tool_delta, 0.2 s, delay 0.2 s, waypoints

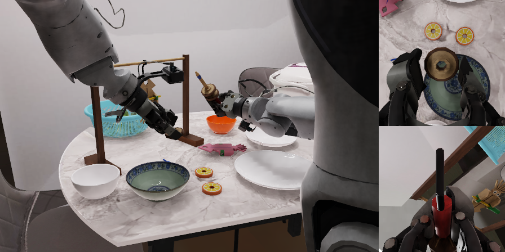R 67 242 967, -70 1 72, -53 67 -52, 7. L -39 255 713, 65 70 29, 36 5 -93, 45. Camera 407, 0 32 95, 100 0 0

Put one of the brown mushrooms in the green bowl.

R499500501500500500493 L455536516486481509489
